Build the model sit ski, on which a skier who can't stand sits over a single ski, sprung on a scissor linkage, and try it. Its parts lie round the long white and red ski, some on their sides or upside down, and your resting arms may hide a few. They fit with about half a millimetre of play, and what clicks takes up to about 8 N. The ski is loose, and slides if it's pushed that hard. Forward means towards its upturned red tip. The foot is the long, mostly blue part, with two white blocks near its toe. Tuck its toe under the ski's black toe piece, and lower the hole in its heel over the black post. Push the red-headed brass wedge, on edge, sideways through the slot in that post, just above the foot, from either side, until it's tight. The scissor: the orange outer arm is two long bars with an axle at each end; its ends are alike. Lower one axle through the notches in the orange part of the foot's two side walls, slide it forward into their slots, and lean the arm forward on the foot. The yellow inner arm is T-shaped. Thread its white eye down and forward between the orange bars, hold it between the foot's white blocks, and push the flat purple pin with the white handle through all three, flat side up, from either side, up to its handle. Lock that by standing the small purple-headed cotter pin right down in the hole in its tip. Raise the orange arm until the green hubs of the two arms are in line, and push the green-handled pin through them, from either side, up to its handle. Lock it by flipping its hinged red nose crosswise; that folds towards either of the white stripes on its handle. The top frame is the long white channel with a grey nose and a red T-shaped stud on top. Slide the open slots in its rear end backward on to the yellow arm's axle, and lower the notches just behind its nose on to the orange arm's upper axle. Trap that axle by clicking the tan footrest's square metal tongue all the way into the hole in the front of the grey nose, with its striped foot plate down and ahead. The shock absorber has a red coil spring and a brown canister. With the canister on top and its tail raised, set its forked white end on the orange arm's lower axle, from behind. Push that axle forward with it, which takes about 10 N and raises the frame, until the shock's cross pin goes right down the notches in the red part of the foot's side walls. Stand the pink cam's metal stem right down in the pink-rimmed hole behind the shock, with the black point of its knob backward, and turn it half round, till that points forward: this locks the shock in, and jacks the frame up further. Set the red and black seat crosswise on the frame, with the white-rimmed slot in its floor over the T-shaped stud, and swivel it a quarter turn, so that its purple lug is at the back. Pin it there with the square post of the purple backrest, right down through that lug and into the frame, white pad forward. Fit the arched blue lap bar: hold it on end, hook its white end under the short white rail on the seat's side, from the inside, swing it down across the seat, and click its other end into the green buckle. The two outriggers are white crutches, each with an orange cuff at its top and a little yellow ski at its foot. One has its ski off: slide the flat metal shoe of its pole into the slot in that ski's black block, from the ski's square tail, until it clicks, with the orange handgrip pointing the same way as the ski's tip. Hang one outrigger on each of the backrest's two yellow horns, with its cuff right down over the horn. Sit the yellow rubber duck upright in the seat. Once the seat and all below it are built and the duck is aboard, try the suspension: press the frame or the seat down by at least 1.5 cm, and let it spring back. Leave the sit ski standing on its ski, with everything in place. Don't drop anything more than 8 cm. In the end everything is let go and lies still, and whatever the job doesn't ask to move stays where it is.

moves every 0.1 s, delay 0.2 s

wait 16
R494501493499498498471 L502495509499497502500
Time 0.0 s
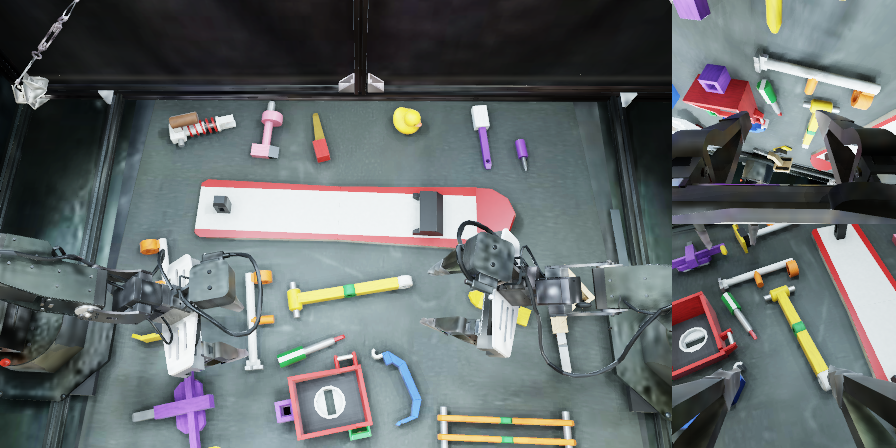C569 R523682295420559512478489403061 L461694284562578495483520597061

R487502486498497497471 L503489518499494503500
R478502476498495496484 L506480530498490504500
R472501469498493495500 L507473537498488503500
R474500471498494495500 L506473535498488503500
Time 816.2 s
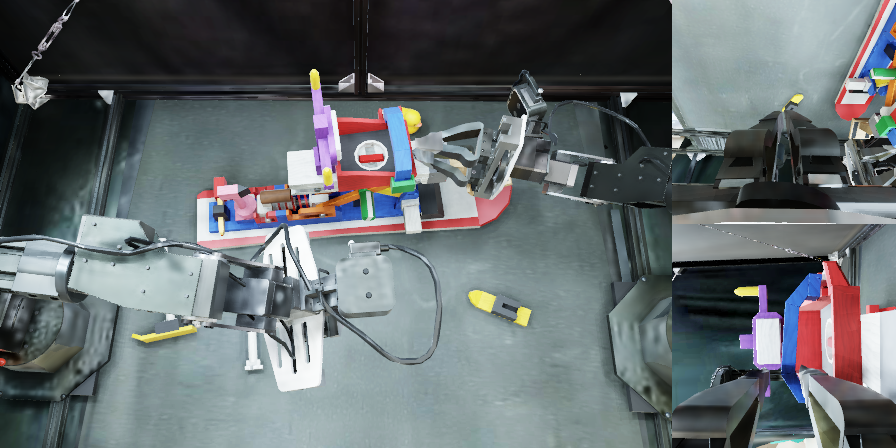C569 R520657336403500525501400504020 L496654281545589507487498599000

R530502490499497500500
R525504480500490497500
R517506472500483495500
R512509468500479493500
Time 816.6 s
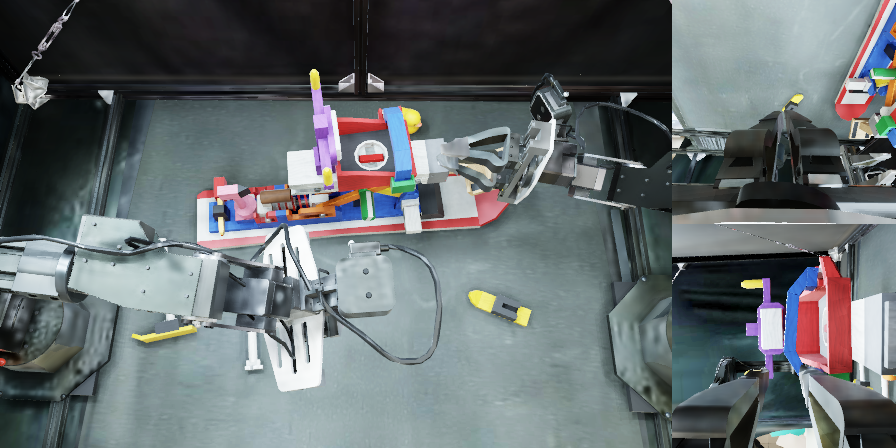C569 R528656332402500520500400504020 L496654281545589507487498599000

R511512468499478492500
R512513470499479491500
R512512472500479490500
R513512475500480489500
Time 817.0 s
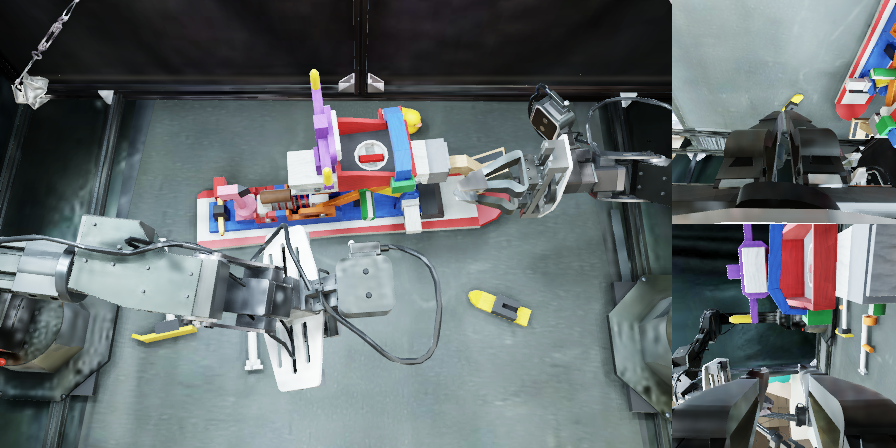C569 R532660319401509493491400503020 L496654281545589507487498599000

R513512478500480488500
R515512481500481488500
R516513483500482487500
R517514485500483486500
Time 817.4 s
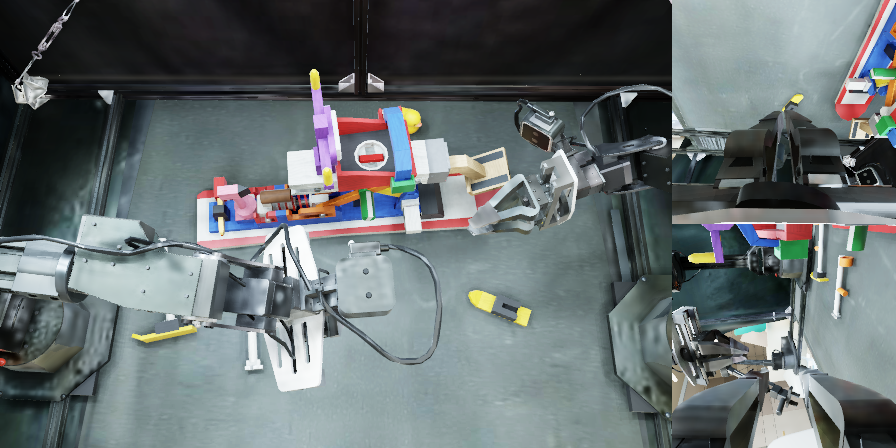C569 R536664309408522468477403498020 L496654281545589507487498599000

R517515486500483485500
R517515488500484485525
R518515489500484484525
R518515489501483484514
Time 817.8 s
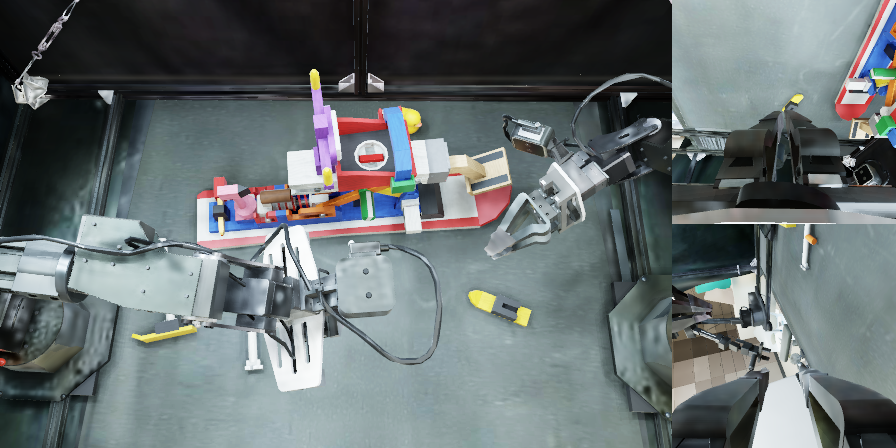C569 R542668303422537450462408491031 L496654281545589507487498599000

R517515489501483484500
R516514491502484484500
R516513493502484484500
R516512495503484483500
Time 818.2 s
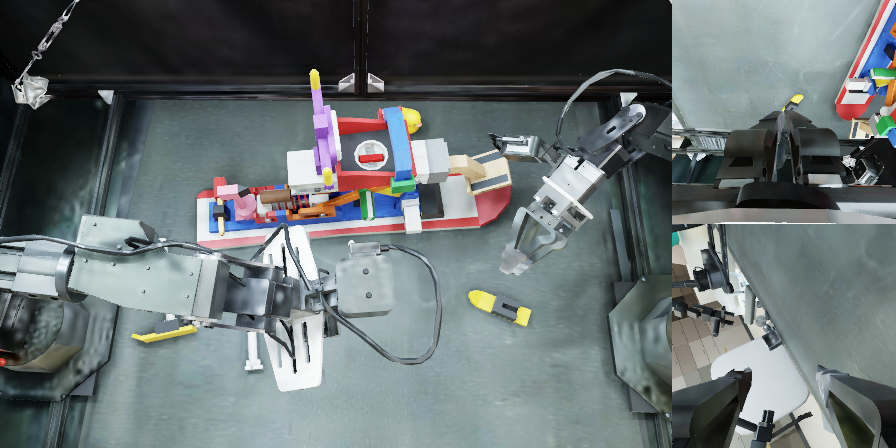C569 R549673298442551436448417480044 L496654281545589507487498599000

R516512497503484483500
R516512497504485483500 L507498510
R516512498504485483500 L513495519500499500500
R514511499504487485500 L518492531
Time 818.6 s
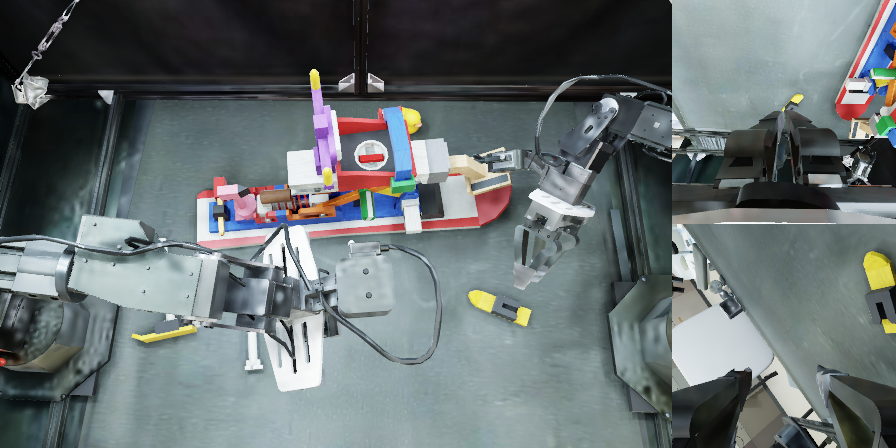C569 R555677296468563429439429465044 L496654280545589507488499599000

R513509500503488486500 L520491539500497501500
R511508500503491488500 L519491538
R509507501503491489500 L517492538
R508507501503491489500 L516492539
